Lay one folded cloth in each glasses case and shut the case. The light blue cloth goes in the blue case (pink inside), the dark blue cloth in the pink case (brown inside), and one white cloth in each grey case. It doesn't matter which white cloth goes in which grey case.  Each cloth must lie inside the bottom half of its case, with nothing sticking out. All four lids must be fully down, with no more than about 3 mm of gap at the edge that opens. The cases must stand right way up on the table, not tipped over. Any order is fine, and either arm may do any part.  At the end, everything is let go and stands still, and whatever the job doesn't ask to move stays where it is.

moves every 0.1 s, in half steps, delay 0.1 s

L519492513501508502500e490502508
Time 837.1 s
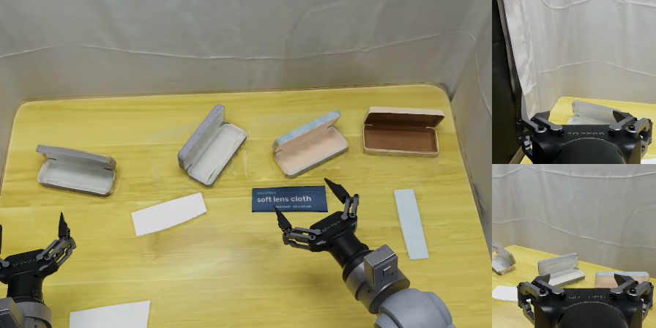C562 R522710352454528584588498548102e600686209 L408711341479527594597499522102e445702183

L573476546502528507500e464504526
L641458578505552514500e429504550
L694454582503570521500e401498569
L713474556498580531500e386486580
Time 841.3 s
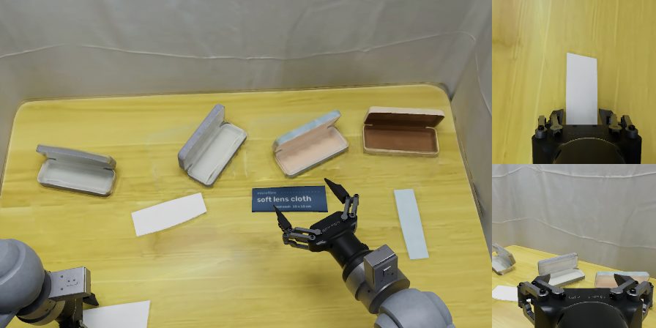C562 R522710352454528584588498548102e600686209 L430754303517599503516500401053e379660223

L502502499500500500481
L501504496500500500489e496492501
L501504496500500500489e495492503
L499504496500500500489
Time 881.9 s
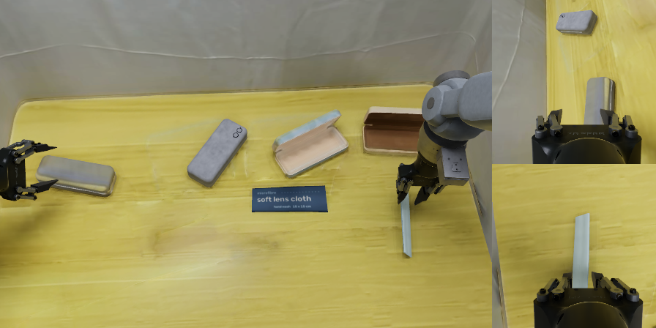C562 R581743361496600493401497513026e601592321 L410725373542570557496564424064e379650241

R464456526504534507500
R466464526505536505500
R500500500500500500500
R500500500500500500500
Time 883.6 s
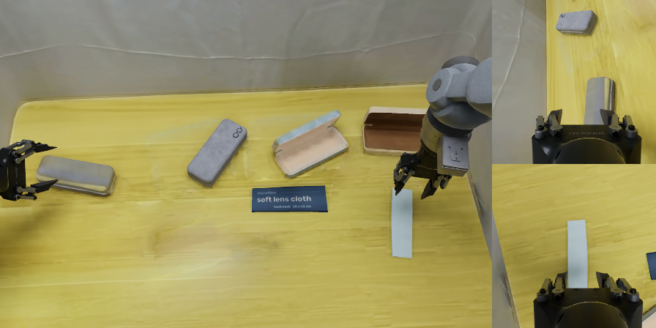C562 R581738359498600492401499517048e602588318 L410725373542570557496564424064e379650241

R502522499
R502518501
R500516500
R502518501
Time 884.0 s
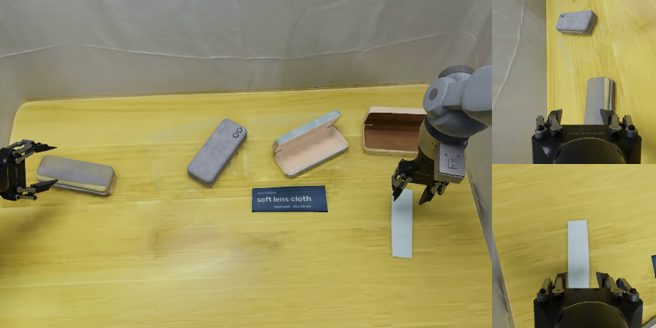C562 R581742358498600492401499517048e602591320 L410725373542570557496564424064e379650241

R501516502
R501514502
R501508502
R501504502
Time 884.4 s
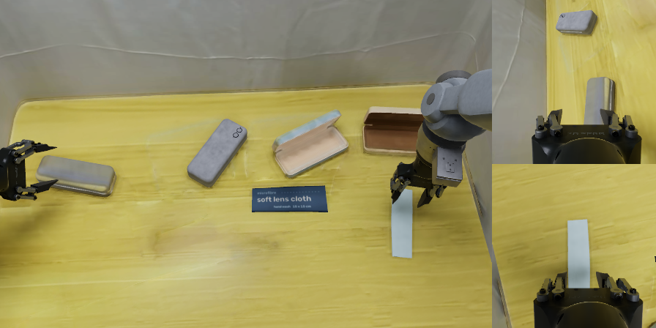C562 R581744358498600492401499517048e601593321 L410725373542570557496564424064e379650241

hold
hold
R502516501
R502528501
R504532499
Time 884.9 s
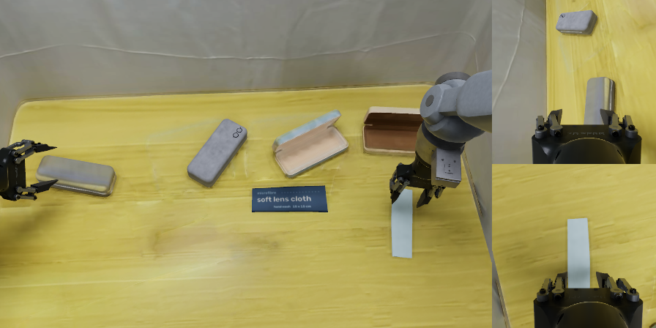C562 R581747358498600492401499517048e601594322 L410725373542570557496564424064e379650241

R504522501
R502516501
R499516502
R500516500e482510512
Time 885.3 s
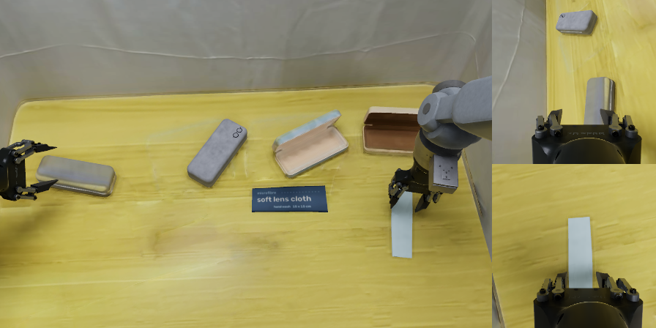C562 R582751358498600492401499517048e599597323 L410725373542570557496564424064e379650241

R502516501e482508512
R504514499
R504516499
R504510499499500498476
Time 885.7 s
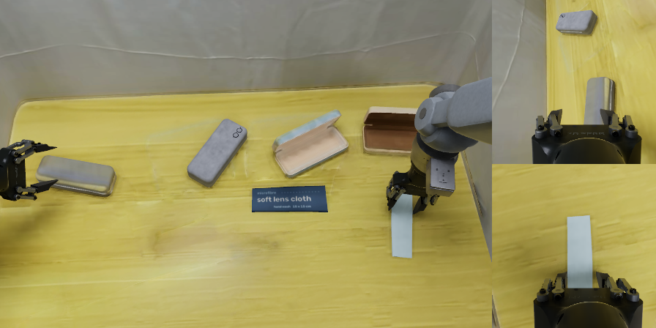C562 R582753358498600492401499517048e597598325 L410725373542570557496564424064e379650241

R502504501499500498476
R500502500500500500482
R502502499500500500488
R502502499500500500489
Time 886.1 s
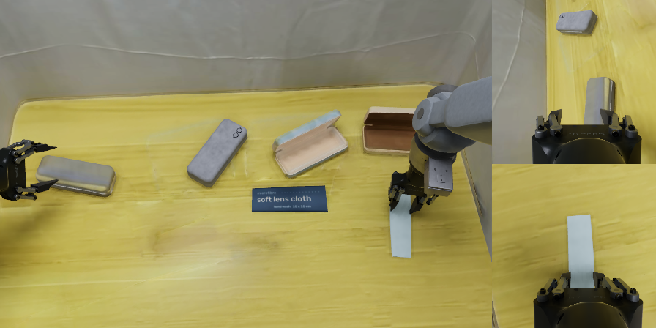C562 R581754358498600492401499516036e597599325 L410725373542570557496564424064e379650241

R504502499500500500489
R504502499
R502502499
R502502499
R504502499
R504502499
R502502499
R502502499
R504502499
R504502499
R502502499
R502502499
R504502499
R504502499
R497474503500506500490
R490444508502512501490
R474428520503522503490
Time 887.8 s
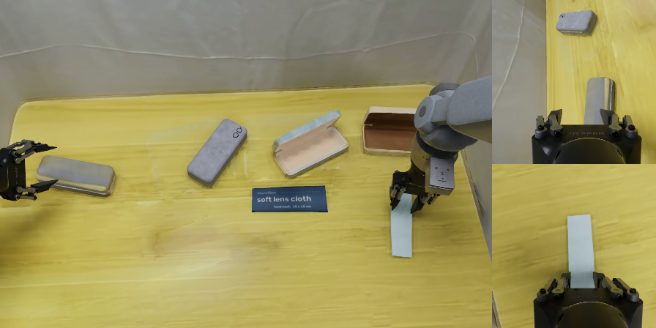C562 R581749359498600492402499520036e598596324 L410725373542570557496564424064e379650241

R464432526504530507490
R466444528504534507490
R466452528505534505490
R466462526505534505490
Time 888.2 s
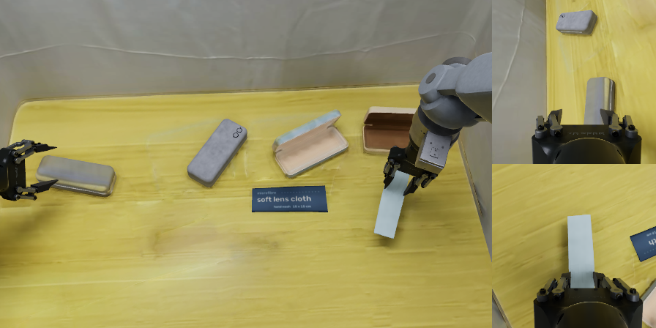C562 R574737364492600497410494543036e600589320 L410725373542570557496564424064e379650241

R462468525506534508490
R465476524504534507490
R467482522504534507490
R467488524505534505490
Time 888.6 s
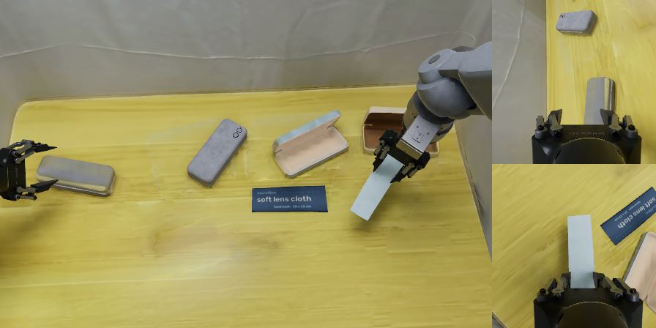C562 R567732370487599503424488564036e601587318 L410725373542570557496564424064e379650241

R467490522504534507490
R479494511501518504490
R484500506501516502490
R483500510501522502490
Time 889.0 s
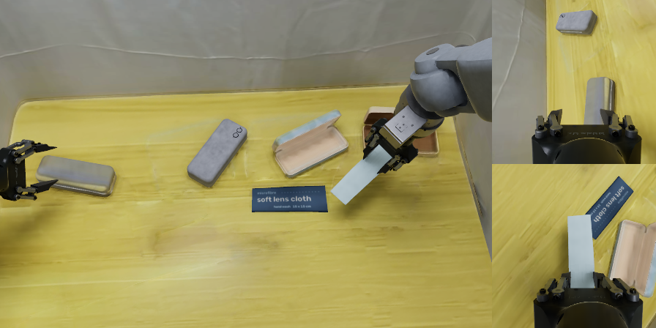C562 R562731374485599509438484576036e602587318 L410725373542570557496564424064e379650241

R479500511503520505490
R486500505501510504490e509508498
R489502501499510502490
R489502503499512502490
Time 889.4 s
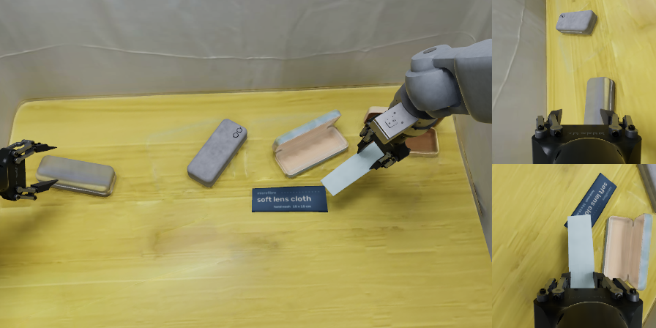C562 R559730376484598512447481583036e602588318 L410725373542570557496564424064e379650241

R486502505501512502490
R486502505501514502490
R486502505501514504490
R491502502499508502490
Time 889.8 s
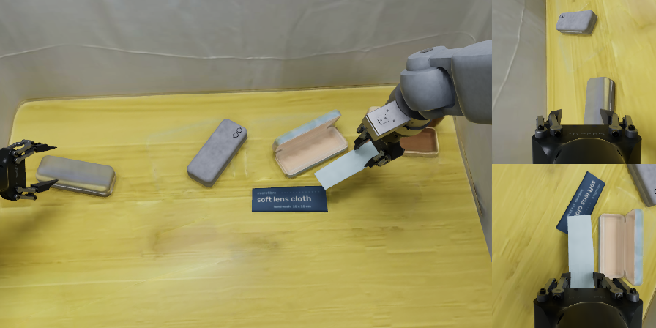C562 R557730378483597515455479587036e602589318 L410725373542570557496564424064e379650241

R497502497
hold
hold
hold
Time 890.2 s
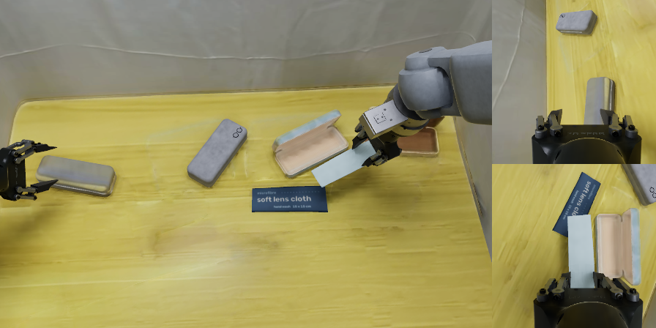C562 R556730378483598515456479588036e601590319 L410725373542570557496564424064e379650241

hold
R480514520506500502490
R464526542512500503490
R475520531508500502490
R477518533508500500490
R466522549514500502490
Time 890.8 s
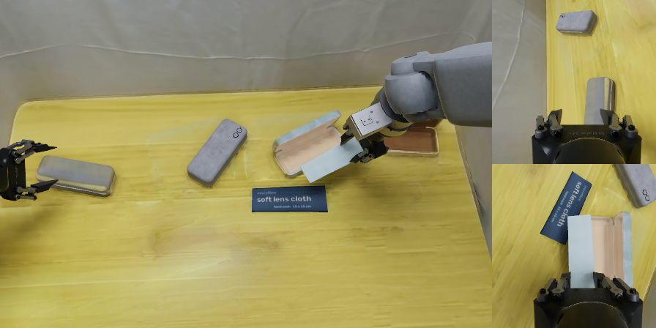C562 R551734384482596521457473586036e597593323 L410725373542570557496564424064e379650241

R457530553514500502490
R465534547512500501490
R476538537508500502490
R487540526
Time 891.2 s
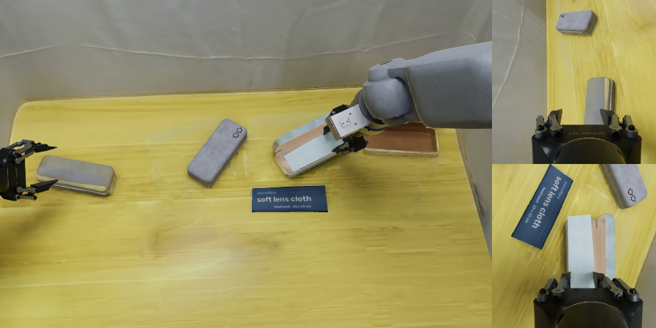C562 R543741393480594529457466583036e592599327 L410725373542570557496564424064e379650241

R495538517
R496532515
R497526512
R497524512
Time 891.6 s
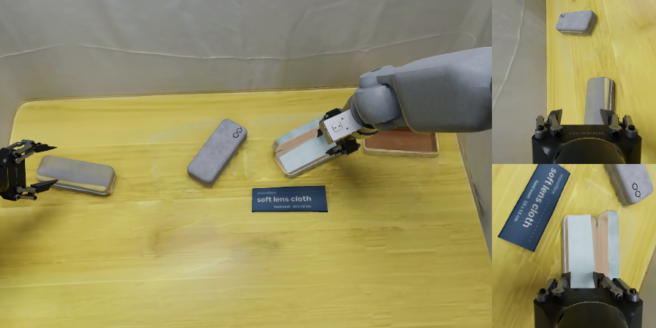C562 R542748395481594529457466583036e588604330 L410725373542570557496564424064e379650241

R498514508502500501514
R500504506502500501505
R501498504
hold
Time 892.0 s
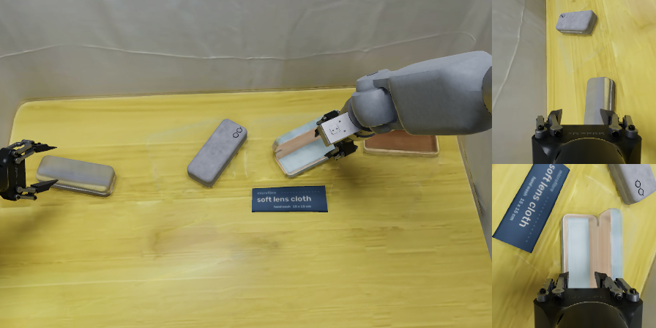C562 R542749396480594529457465583041e587606331 L410725373542570557496564424064e379650241

hold
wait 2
R505484497
R509466490
R514446487500500500495
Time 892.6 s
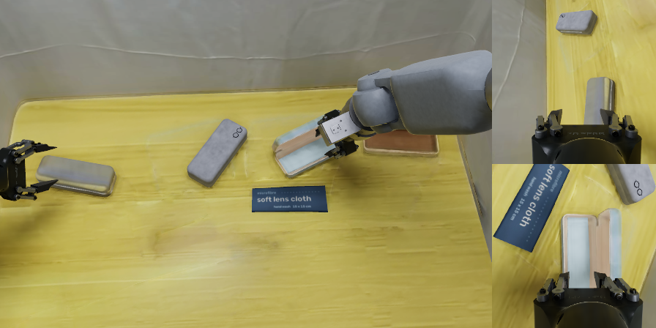C562 R542746395480593530457465583041e589603329 L410725373542570557496564424064e379650241

R516434486500500500495
R527424493500500500460
R536422495500500500462
R525452500500500500474
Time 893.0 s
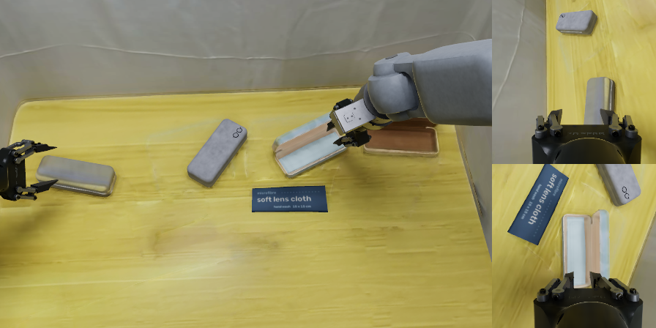C562 R548732394480594529457465583006e595595325 L410725373542570557496564424064e379650241

R509484498500500500494
R500502494
R501502496
hold
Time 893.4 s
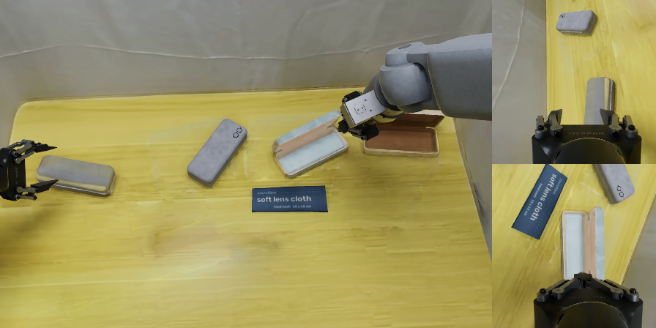C562 R548730394480593529457465583000e597593323 L410725373542570557496564424064e379650241

hold
R484498506515502500500
R466496512531502500500
R452498502535500499500
R451500499533502500500
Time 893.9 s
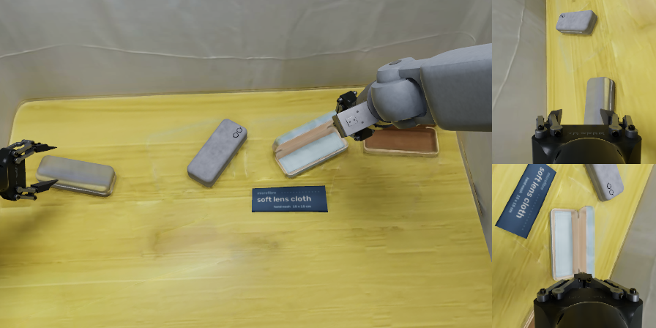C562 R544729398482586548458450576000e597594323 L410725373542570557496564424064e379650241

R448504501533502500500
R447504505533502500500
R449516522518500501500
R454524540506498500500
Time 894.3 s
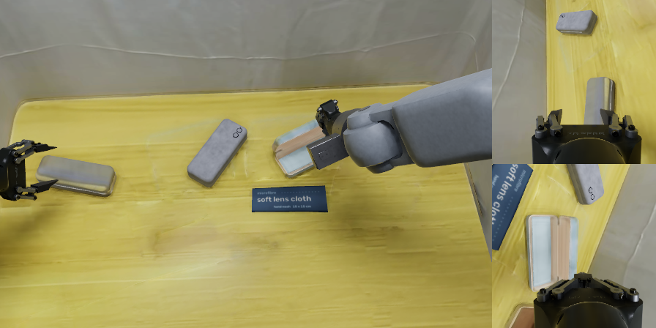C562 R534730400483574565459435564000e593598327 L410725373542570557496564424064e379650241

R475510541e453508521
R495516511e470502513
R511528490
R518530478
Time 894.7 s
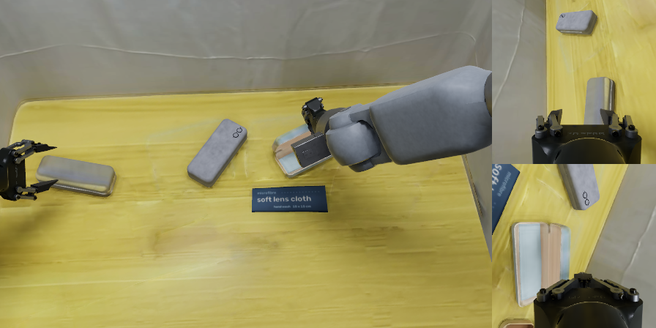C562 R531733404482573566459433562000e588601330 L410725373542570557496564424064e379650241

R518524470
R520524462
R525534453e498504501
R528548447e490510506
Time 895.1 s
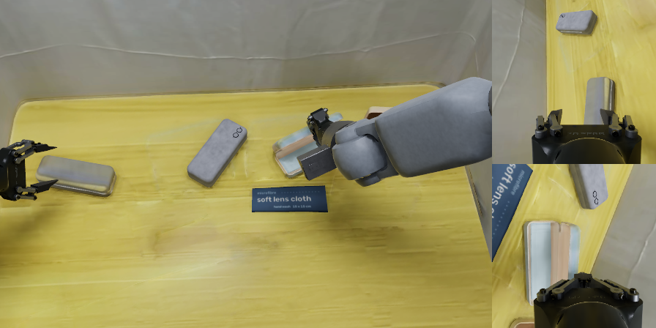C562 R535736399482572567460432562000e589603330 L410725373542570557496564424064e379650241

R526550449
R515544465
R512542476
R507526489e483510508
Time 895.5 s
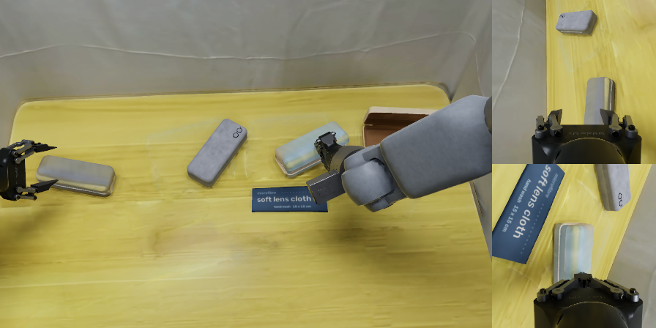C562 R538745392483573566459434563000e588606330 L410725373542570557496564424064e379650241

R502508499e484500506
R504470493498500499521
R505434489498502499521
R504400486500502500540
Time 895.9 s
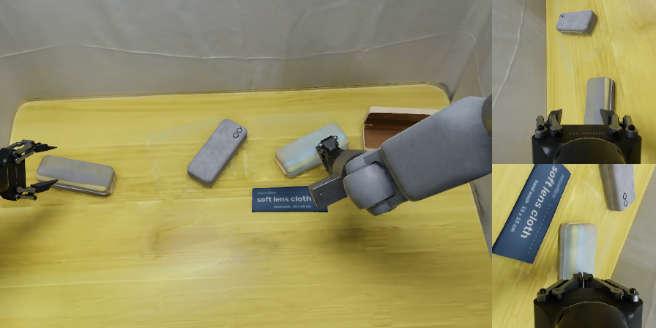C562 R539739391483573566459434563015e588601329 L410725373542570557496564424064e379650241

R501392480501500502540
R502432484501498502538e502434476
R500478492500500500522e487468495
R501502496499500498509
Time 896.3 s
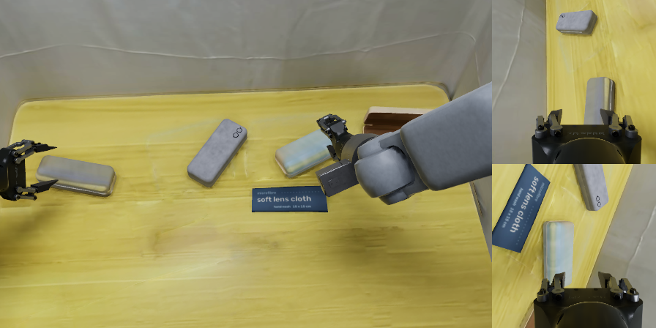C562 R539726389483573566459433562061e591590325 L410725373542570557496564424064e379650241

hold
hold
hold
R497502487486504505500
R494506476473510507500
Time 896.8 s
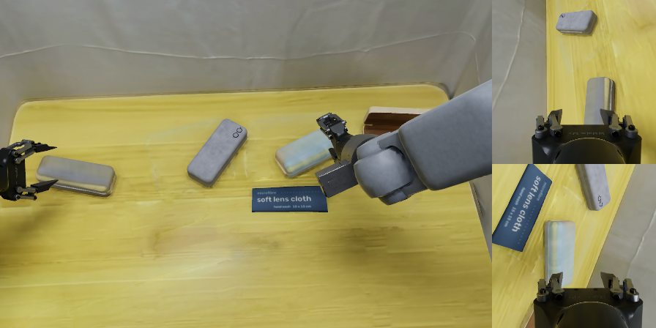C562 R539727386483576563461436566063e590588324 L410725373542570557496564424064e379650241

R494498482471514507500
R492496483471514507500e490474491
R492498483469514506500e487478495
R494498484470514503500
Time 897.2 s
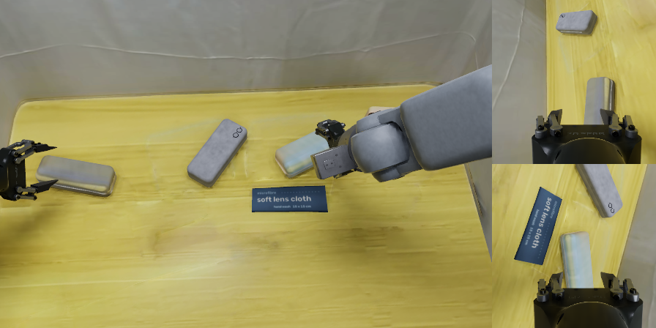C562 R538728380484588544471453583063e590585323 L410725373542570557496564424064e379650241

R494498484473516501500
R491498481473516501500
R491502479472516497500
R493502480473518493500
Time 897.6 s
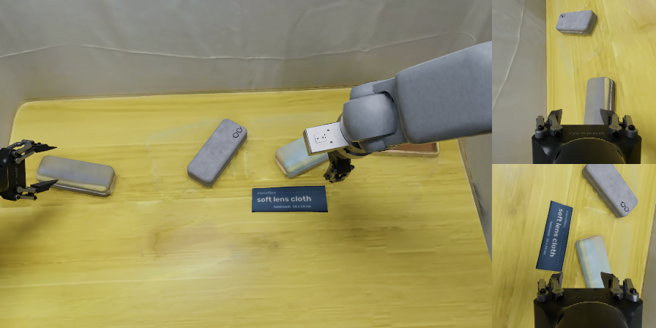C562 R537729374489596526482473594063e586583324 L410725373542570557496564424064e379650241

R493504480476518488500
R493508480477520484500
R492524477478518482500
R493538478480518482500e410522526
